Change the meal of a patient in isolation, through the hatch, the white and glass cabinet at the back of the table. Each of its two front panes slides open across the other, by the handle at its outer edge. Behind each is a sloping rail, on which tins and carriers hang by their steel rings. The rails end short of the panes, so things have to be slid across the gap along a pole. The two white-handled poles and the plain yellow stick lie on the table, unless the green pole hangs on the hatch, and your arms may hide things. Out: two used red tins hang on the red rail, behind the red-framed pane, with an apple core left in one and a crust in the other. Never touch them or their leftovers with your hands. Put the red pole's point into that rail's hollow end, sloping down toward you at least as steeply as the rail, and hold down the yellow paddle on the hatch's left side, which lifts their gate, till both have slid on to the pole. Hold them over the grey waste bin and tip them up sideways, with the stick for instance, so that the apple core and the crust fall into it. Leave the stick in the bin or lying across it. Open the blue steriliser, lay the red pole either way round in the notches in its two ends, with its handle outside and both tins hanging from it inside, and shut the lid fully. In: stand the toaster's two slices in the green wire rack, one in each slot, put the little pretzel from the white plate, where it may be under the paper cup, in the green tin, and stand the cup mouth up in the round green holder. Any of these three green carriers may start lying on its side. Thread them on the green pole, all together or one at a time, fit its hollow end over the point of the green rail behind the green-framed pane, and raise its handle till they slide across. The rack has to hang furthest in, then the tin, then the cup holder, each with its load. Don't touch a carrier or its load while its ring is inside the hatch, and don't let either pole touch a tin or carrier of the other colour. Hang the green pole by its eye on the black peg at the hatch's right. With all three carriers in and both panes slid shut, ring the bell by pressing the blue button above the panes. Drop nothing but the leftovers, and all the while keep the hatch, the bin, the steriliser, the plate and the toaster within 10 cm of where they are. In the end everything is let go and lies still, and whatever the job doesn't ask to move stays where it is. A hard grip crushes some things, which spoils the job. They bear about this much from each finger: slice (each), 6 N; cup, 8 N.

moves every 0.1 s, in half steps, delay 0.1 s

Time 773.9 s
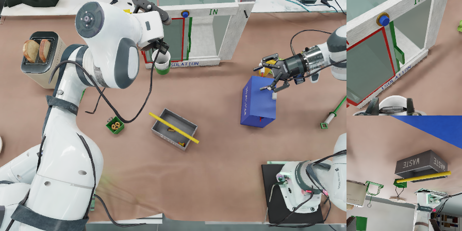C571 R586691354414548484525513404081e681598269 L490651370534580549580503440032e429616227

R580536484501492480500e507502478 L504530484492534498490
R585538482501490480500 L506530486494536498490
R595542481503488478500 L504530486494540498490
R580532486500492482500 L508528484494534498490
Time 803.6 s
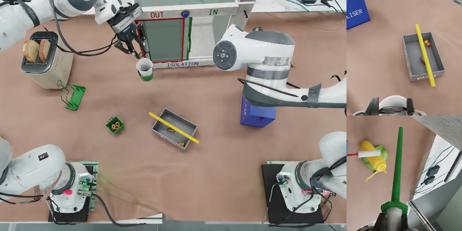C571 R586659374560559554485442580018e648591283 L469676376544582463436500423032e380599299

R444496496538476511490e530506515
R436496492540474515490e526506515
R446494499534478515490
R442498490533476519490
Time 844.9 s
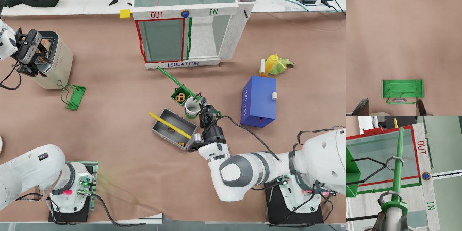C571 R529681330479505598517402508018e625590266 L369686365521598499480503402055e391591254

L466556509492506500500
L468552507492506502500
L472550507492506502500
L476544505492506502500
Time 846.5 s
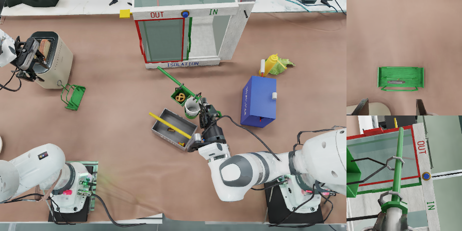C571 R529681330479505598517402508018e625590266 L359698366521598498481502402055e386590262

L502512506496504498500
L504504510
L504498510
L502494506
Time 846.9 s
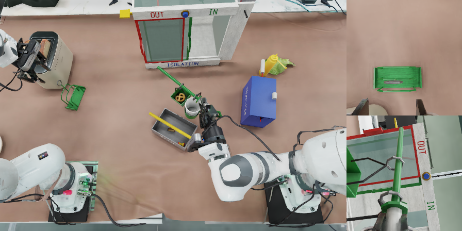C571 R529681330479505598517402508018e625590266 L359701366521598496480500402055e384590265

L502494502
L502494498
L500496494
L500498494
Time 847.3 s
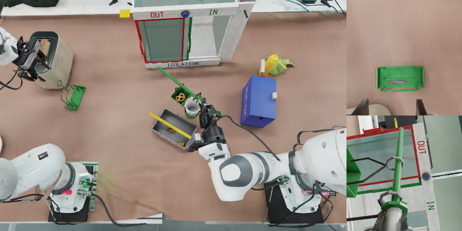C571 R529681330479505598517402508018e625590266 L359701368521598496479501402055e384590265

L500498494
L502498494
L502498494
L502498494
L502498496
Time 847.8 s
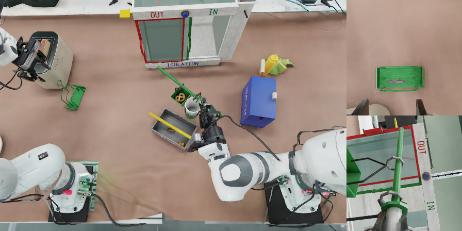C571 R529681330479505598517402508018e625590266 L359701367521598496479500402055e384590265

L502498496
hold
hold
hold
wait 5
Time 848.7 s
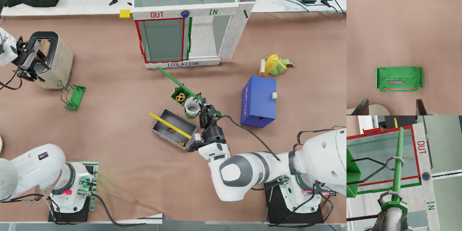C571 R529681330479505598517402508018e625590266 L359700367521598496479500402055e384590265

hold
hold
hold
hold
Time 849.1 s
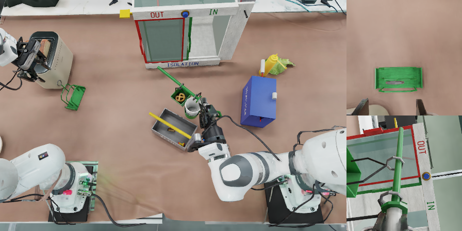C571 R529681330479505598517402508018e625590266 L359700367521598495479500402055e384590265

L512528500
L526554499
L526556501
L530566503
L532570507
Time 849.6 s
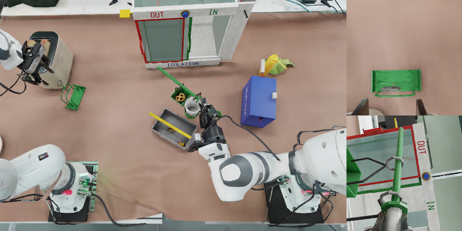C571 R529681330479505598517402508018e625590266 L362705365520598495479499402055e384590265

L528568513
L526564515
L519550519
L517538520500496494500
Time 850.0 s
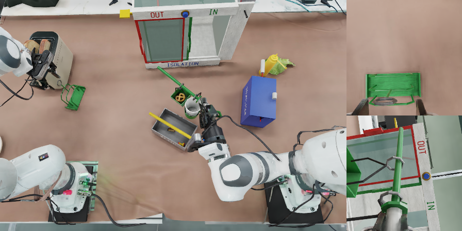C571 R529681330479505598517402508018e625590266 L364713363519598495478499402055e384590266

L515528522502496494500
L515524522
L515520520
L515518520
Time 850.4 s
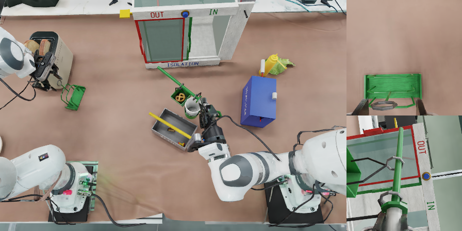C571 R529681330479505598517402508018e625590266 L364716363519598495479499402055e383590268

L515516520
L513514520
L513514520
L513514520
L512514516500500496460
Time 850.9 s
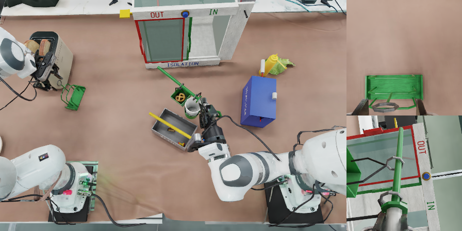C571 R529681330479505598517402508018e625590266 L365717364519598495480499402055e383590269

L506510512500500498460
L502504510500500498460
L498496508500500498462
L496494506500500500468
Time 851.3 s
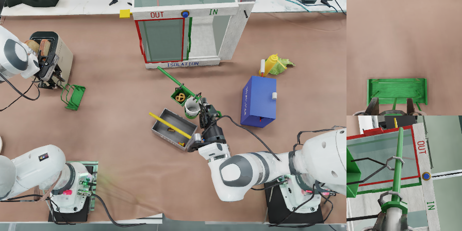C571 R529681330479505598517402508018e625590266 L367719365521598495480500402032e382590271

L496496502500500500468
L496496500500500500468
L498496498
L498498496
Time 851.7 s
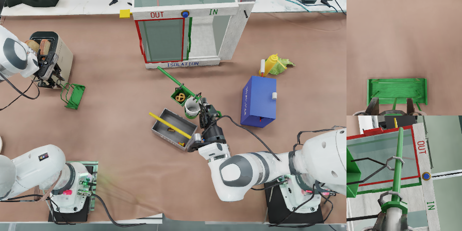C571 R529681330479505598517402508018e625590266 L366718366521598496480500402032e382590271

L500498496
L500498496
L500486496
L500474496
L492462492500488500490
L484454486500474500490
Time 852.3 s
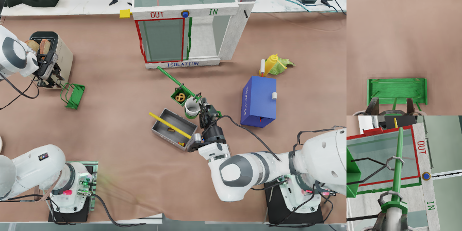C571 R529681330479505598517402508018e625590266 L366717367521598495481500402032e382590271

L477454477500460502490
L471458469500452502490
L471468465502448502490
L471478461502444502490
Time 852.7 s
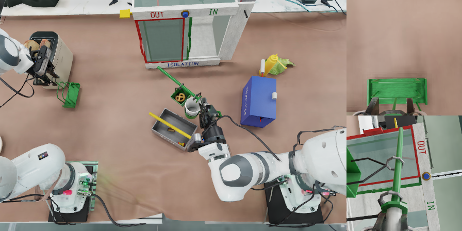C571 R529681330479505598517402508018e625590266 L363712366522597498498499400032e383590268

L471488457502444502490
L469492459502444504490
L467492461504444504490
L467492463504442504490
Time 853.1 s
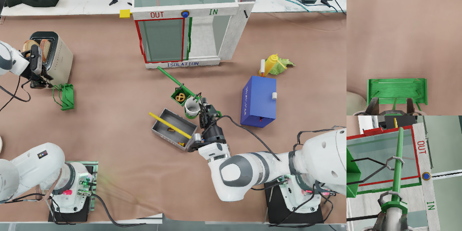C571 R529681330479505598517402508018e625590266 L359711363522597503524497403032e386590263

L467492463504442504490
L467492463504442504490
L467492465504444504490
L467492465504444506490
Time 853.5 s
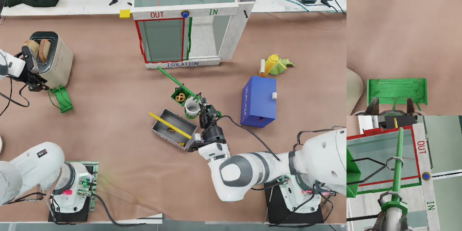C571 R529681330479505598517402508018e625590266 L354710359521597508550497413032e389590259

L467494465504444506490
L469494465504442506490e531508449
L469496465504442506490e531510451
L471496465504444504490
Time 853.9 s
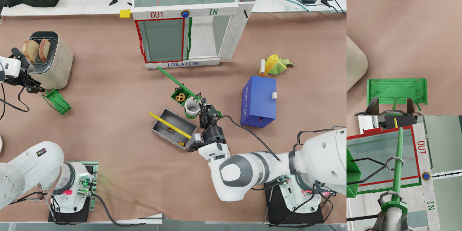C571 R529681330479505598517402508018e625590266 L350710356517598513572497430032e392591256

L469498465504444504490
L467498463504444504490
L467498465504444506490
L467496465504444506490
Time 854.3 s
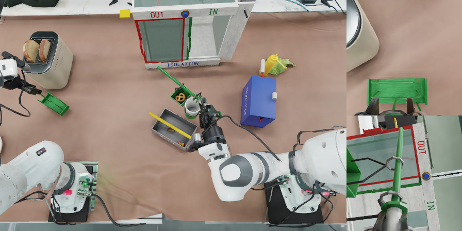C571 R529681330479505598517402508018e625590266 L345710353513598516588496452032e394591254

L469496467504444506490
L471496467504444506490
L471498467504444506490
L471500465504442506490
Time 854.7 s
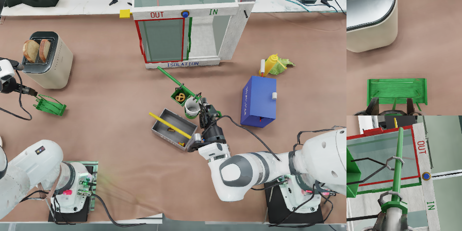C571 R529681330479505598517402508018e625590266 L340711350508598518597496478032e397592252

L469508465504442508490
L469516465504444508490
L475524469504454508490
L481528473504462506490
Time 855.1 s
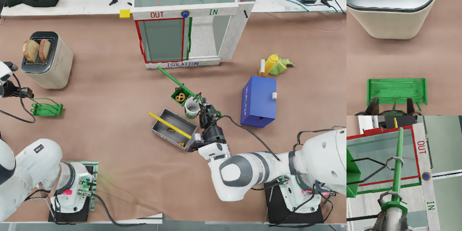C571 R529681330479505598517402508018e625590266 L336713347502598519600497505032e401593253

L489524480504476506490
L492520486504486506490
L494516492504492504490
L496514494502494504490
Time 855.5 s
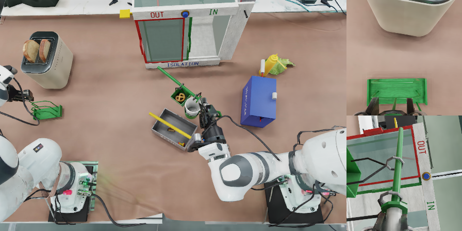C571 R529681330479505598517402508018e625590266 L334716345499598520599498516032e402593254

L496512496502496504490
L498510498
L498508498
L498508498
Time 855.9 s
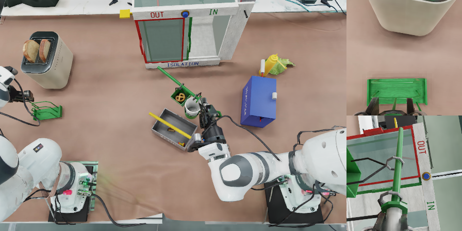C571 R529681330479505598517402508018e625590266 L334717344498598520599499517032e401593254

L496508498502496502523
L496508498502496502523
L498506496502496502523
L500504498502498502517
